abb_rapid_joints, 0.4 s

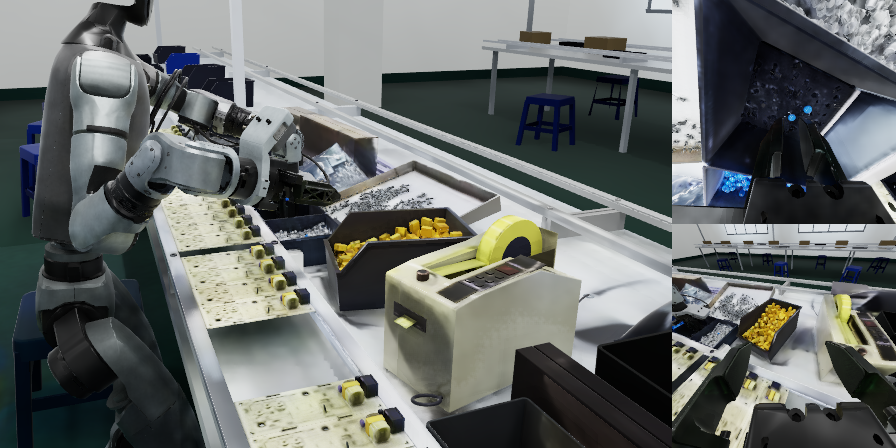R joints -7 -21 -58 -36 6 54 80, 238 -271 234, 87 40 -30, 41 -91 -4, 82. L joints -69 41 -65 34 -2 48 -62, 316 192 28, -1 0 -100, -92 -39 1, 16. Camera 20 -1056 467, 29 90 -33, 95 -31 0
T_ROB_R: MoveAbsJ [-7.5,-21.2,-57.6,-36.0,5.9,53.5,79.7], vmax, fine, tool0;
T_ROB_R: g_MoveTo 81.8;
T_ROB_L: MoveAbsJ [-68.8,41.1,-64.6,34.5,-2.3,48.0,-61.9], vmax, fine, tool0;
T_ROB_L: g_MoveTo 16.0;

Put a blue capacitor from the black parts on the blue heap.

T_ROB_L: MoveAbsJ [-68.4,40.8,-64.5,35.5,-2.4,47.0,-61.7], vmax, fine, tool0;
T_ROB_L: g_MoveTo 0.0;
